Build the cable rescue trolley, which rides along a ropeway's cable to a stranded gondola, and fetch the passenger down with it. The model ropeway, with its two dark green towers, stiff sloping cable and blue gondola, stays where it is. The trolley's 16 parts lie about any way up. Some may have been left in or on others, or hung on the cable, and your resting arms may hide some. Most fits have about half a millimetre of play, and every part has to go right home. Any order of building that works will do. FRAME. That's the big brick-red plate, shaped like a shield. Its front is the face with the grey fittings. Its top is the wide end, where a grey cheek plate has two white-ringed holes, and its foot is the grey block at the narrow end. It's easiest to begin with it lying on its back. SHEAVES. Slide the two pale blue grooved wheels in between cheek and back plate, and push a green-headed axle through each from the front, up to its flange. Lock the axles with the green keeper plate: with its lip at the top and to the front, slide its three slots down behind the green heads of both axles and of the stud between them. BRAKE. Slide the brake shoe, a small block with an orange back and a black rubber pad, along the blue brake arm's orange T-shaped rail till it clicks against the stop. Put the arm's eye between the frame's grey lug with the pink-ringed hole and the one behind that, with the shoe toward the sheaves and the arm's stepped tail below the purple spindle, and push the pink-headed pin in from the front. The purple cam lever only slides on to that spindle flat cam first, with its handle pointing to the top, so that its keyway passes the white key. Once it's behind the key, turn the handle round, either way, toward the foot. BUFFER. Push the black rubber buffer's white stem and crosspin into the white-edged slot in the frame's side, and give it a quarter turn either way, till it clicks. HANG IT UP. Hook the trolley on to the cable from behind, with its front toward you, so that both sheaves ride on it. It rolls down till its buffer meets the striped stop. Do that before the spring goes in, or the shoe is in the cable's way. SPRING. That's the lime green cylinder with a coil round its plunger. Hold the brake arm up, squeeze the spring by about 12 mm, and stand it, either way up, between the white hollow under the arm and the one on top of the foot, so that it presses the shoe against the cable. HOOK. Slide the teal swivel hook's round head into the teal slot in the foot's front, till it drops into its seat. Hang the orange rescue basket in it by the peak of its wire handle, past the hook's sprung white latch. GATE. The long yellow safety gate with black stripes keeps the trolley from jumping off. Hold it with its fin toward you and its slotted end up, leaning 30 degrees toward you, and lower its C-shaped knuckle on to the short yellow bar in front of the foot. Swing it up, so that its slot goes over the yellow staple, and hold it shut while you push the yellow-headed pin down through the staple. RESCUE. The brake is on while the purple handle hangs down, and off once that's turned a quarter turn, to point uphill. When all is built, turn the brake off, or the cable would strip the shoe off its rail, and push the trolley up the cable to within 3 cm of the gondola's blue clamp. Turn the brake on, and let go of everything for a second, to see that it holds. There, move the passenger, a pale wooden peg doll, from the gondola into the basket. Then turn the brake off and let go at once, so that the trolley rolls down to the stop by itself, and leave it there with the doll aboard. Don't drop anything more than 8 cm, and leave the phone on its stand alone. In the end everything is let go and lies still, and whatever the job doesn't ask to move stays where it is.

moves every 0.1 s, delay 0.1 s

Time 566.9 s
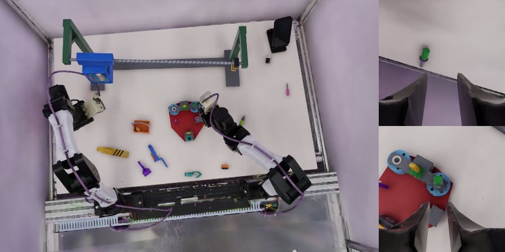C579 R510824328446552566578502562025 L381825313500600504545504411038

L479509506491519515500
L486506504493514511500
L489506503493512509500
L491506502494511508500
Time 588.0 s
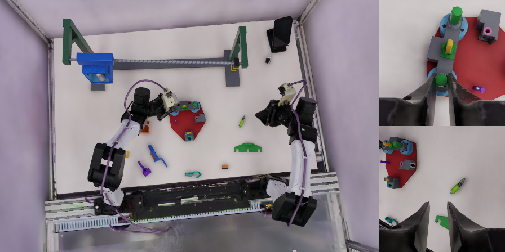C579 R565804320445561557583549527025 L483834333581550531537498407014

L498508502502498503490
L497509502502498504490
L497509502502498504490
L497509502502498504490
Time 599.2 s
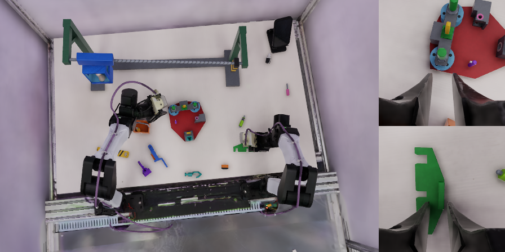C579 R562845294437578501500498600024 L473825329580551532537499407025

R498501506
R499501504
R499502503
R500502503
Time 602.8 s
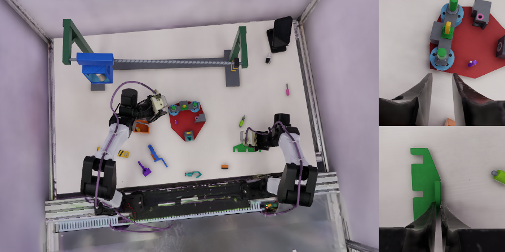C579 R562843295436577502500498600007 L473825328580551532537499407025

R484459507501500501494
R473467508499499501494
R467477510497500502494
R464482516497502502494
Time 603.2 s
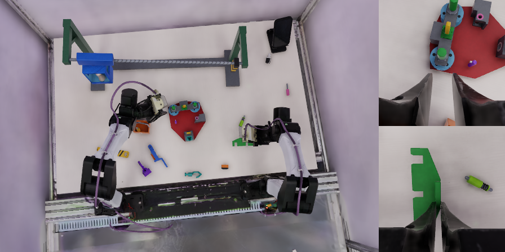C579 R558831300437577504497492600007 L473825328580551532537499407025

R464485522498503502494
R462486528499503502494
R471490524500504502494
R471489525502504502494
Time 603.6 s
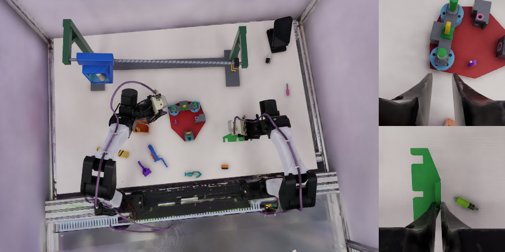C579 R547826306436577501494494600007 L473825328580551532537499407025

R469489526504504502494
R461488531505502502494
R468490527505502502494
R468492528506502502494 L492489496498496499500
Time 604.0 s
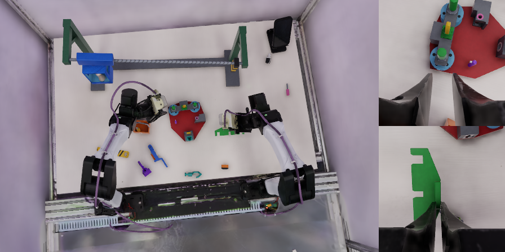C579 R539824311437577502494492600007 L473825328580551532537499407025

R466493528507501502494 L484478492495491498500
R459492532509500502494 L477467489493487496500
R465493528508500502494 L481466491496489497500
R465493529509501503494 L482470491496488496500
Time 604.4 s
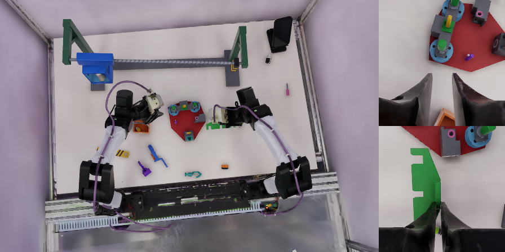C579 R529823318437578504491488599007 L467819327578550536545494411025

R464492530510501503494 L481481488493488497500
R457491534511499503494 L476486486490485496500
R463492528509499503494 L481487490493488497500
R463491529510500504494 L481487491494487497500
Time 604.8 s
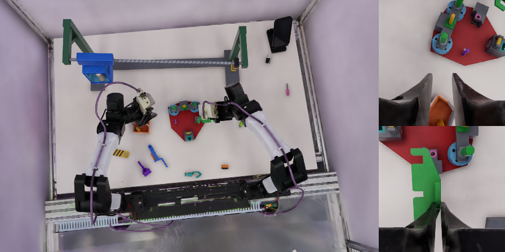C579 R521823324437578507489482598007 L462816324576550541553488416025

R462491529510500504494 L481489490494487497500
R455490533511499504494 L476491488492484497500
R461490528510499504494 L480491491494487498500
R462491527510499504494 L480490492494487497500
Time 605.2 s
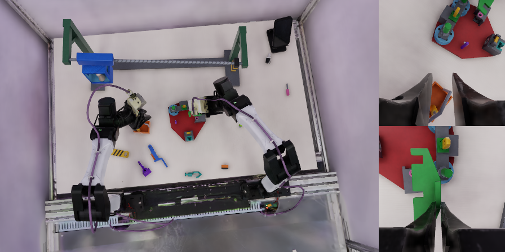C579 R511822331437577511487476596007 L456813321573551547562481424025

R462490527510499504494 L480491491493487497500
R455488532512499504494 L475492489492484497500
R461490526510499504494 L481492491494487498500
R465494523507499503494 L477490488493485497500
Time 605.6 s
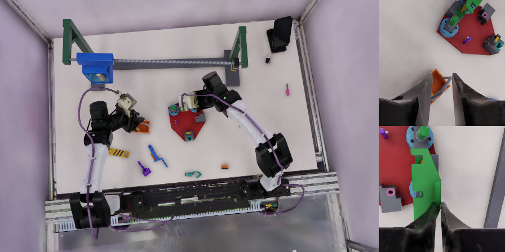C579 R502822338436576514484469594007 L450811318568552552570474434025

R468497522505500503494 L471490485491482496500
R474503520501501503494 L462490482488477495500
R482512511496501502494 L459489480487476494500
R490515503493501501494 L462490479487476494500
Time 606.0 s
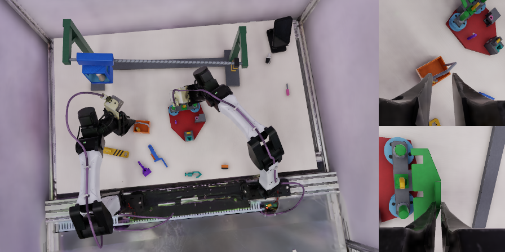C579 R495823345436575516483466593007 L440808314560553560580466450025

R492511501492501502494 L467492480487479494500
R492506500493501503494 L475492484489483495500
R491501499494500504494 L480491487491486496500
R491499499495500504494 L482489491493488497500
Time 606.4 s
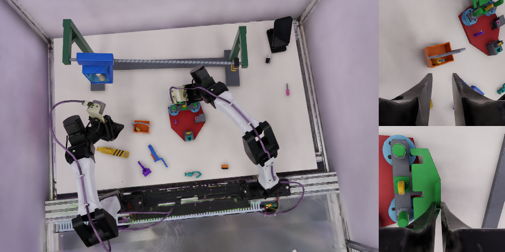C579 R495829345439579511482473595007 L430807308551557564585456472025

R491499499495500505494 L483486495496489499500
R491499499496500505494 L484485497498490500500
R492499499496500505494 L487486498499492501500
R491498499496501505494 L488486498499493501500
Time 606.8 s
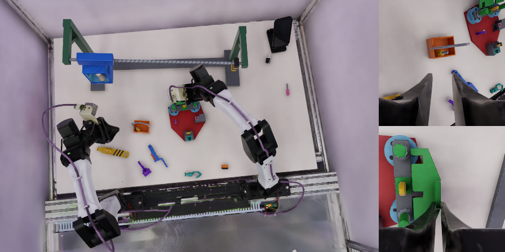C579 R495830345440579508482476595007 L425807305546560565586451485025

R491496500497501505494 L489487500500494501500
R491498500496501505494 L491487501501496502500
R491501500494500505494 L494488503502497502500
R491502500494500505494 L496488504502498503500
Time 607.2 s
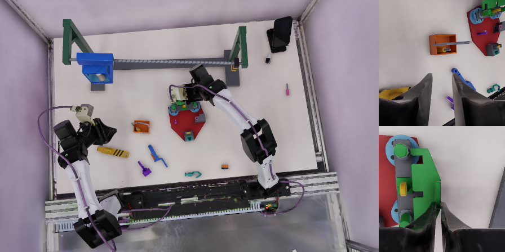C579 R494831345440580507482478596007 L424806304545562565585449489025

R492501500495500504494 L496488504503498503500
R492498498496500504494 L496488505503498503500
R491495499498500505494 L496488505503499503500
R490494499499500505494 L496489504503499503500
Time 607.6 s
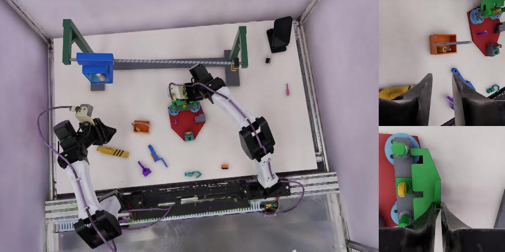C579 R495832345440580504482482597007 L423806304544562565586450490025

R490495499499500505494 L498493503
R491495500499500505494
R493496501500500504494
R495496502501500503494
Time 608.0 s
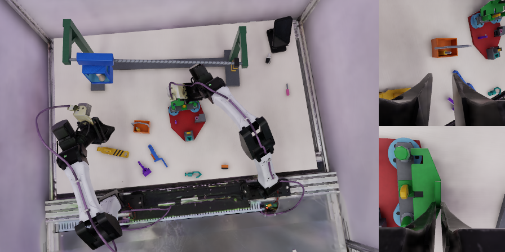C579 R493832344438579502483484597007 L422803305542561567587452490025

R496498502
R498499502
hold
hold
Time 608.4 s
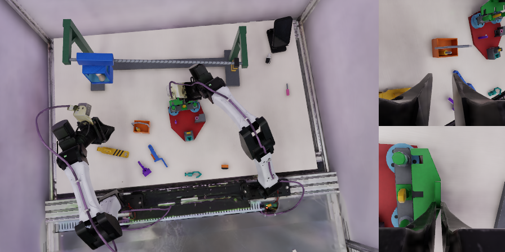C579 R492831345437577503483482597007 L422803305542561567587452490025

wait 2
R502501498499501502494
R503501496498501504494
R503501496498501503494
R503500495
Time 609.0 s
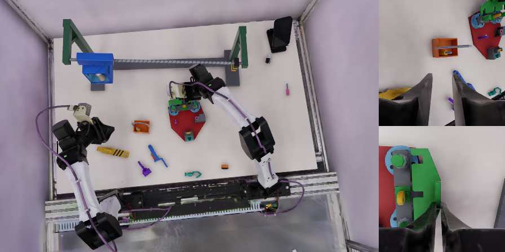C579 R492832345435576503484482597007 L422803305542561567587452490025

R503496497
R502495497
R503496497
R503496496
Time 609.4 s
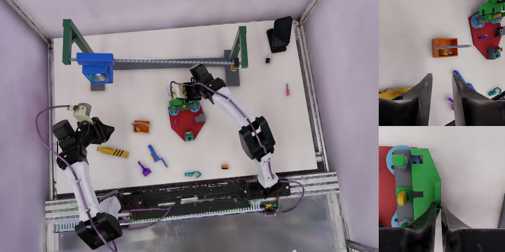C579 R492832345435576502484483597007 L422803305542561567587452490025

R503496497
R502494498
R501491500
R500492500
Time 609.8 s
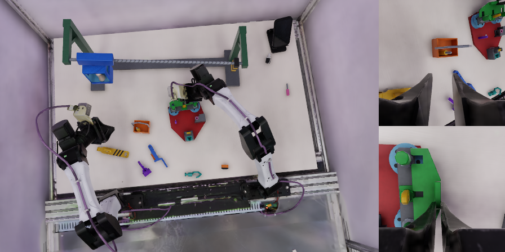C579 R493833344435576502484484597007 L422803305542561567587452490025

R500496500
hold
R500504500
R500504500
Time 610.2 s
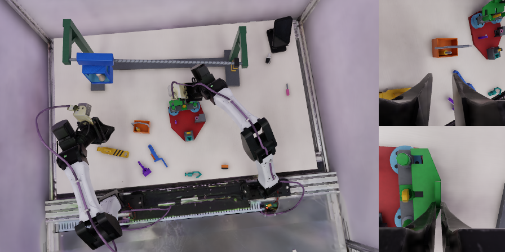C579 R493830344434575503484483597007 L422803305542561567587452490025

R500504500
R500504500
R500504500
R500504500
R500504500
R500504500
R500504500
R500504500
R500503500
R500503500
R500503500
R500503500
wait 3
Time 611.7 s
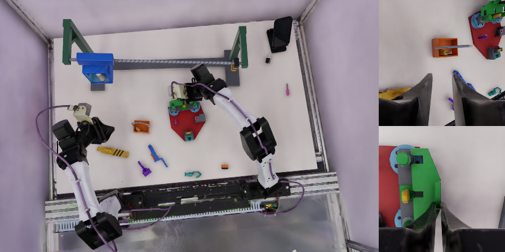C579 R493832344434575502484483597007 L422803305542561567587452490025

hold
R500500500499500501494
R501501499498500501494
R501503499497500501494
R501504498496499501494
R500504498496499500494
R500503499
R500502499
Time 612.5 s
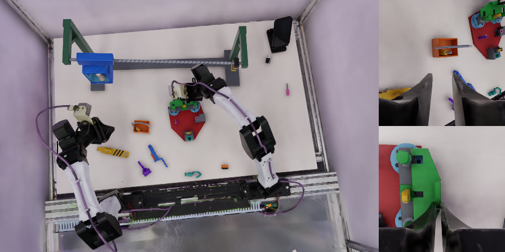C579 R493833344434576500484486598007 L422803305542561567587452490025

R500501499
hold
hold
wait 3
R499500500
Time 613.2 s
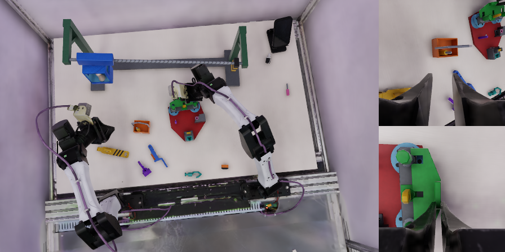C579 R493834343434576499484488598007 L422803305542561567587452490025

R499501500
hold
hold
hold
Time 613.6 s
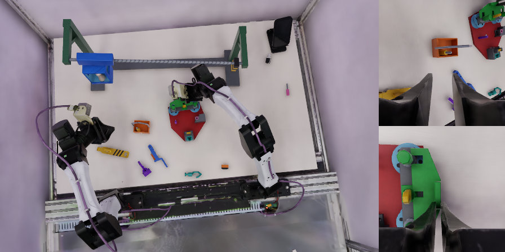C579 R493834343434575498484488598007 L422803305542561567587452490025

hold
R500501501
R500501500
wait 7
R501502499
R501502499
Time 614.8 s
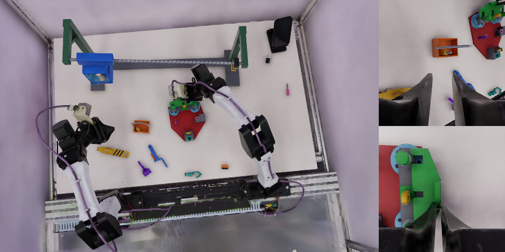C579 R493834343434575499484487598007 L422803305542561567587452490025

R501502499
hold
hold
R501502499
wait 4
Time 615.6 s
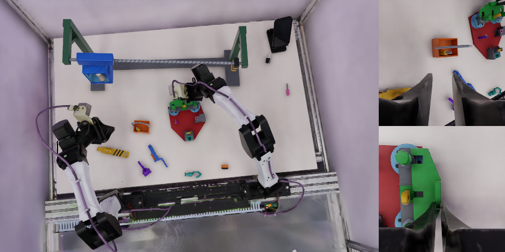C579 R493834343433575499484488598007 L422803305542561567587452490025

R502501500
R502502498498501499507
R503502496496501498500
R503503494494501497500
R503503492492501497500
R503503493493501497500
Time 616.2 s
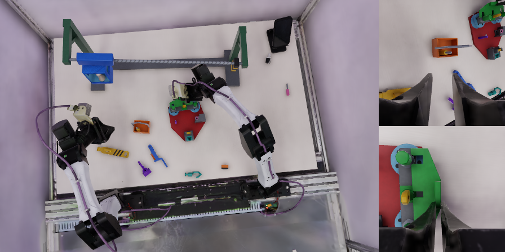C579 R493834343434575498484488598007 L422803305542561567587452490025

R502502495494501497500
R502502495494501498500
R502502495494501498500
R502502495495501498500
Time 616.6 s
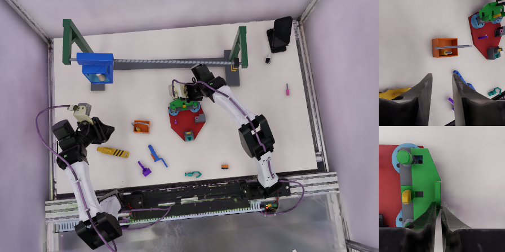C579 R493834343434575497484489598007 L422803305542561567587452490025

R501502494495501498500
R502502495496501499500
R501501498
hold
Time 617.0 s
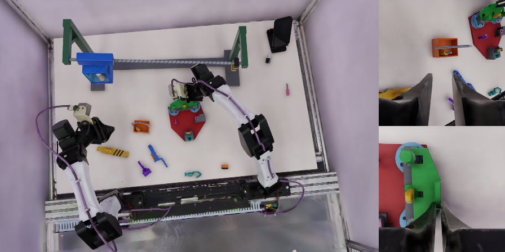C579 R493834342435576495484493598007 L422803305542561567587452490025

hold
hold
hold
R500500500500500500514
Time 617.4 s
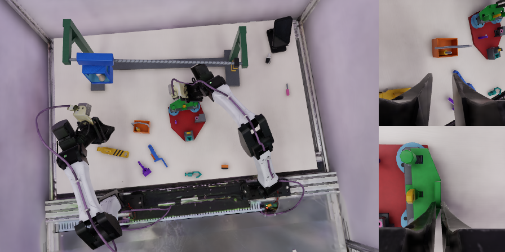C579 R493835342435576495485494599007 L422803305542561567587452490025

hold
hold
R499498502501500501494
R499498502501500501495
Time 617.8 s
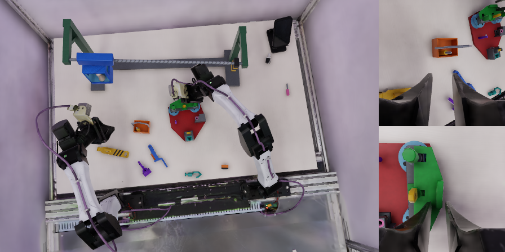C579 R494835341436576493485496599019 L422803305542561567587452490025

R499498502501500501494
R498498503
R498498503
R498498502
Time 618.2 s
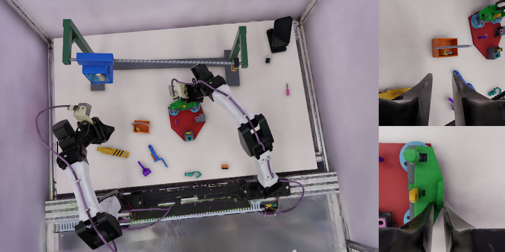C579 R494835341436576493485496599014 L422803305542561567587452490025

R499498502
R499498502
R498497503
R497496503
R497496501
R497496498501499501500
R498496496
R499496494
R499496493
R499496491
R500496489
R500496487
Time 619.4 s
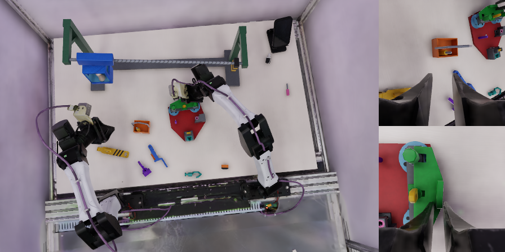C579 R494835341435576494485495599013 L422803305542561567587452490025

R500496487
R500496487
R500497487
R500497487
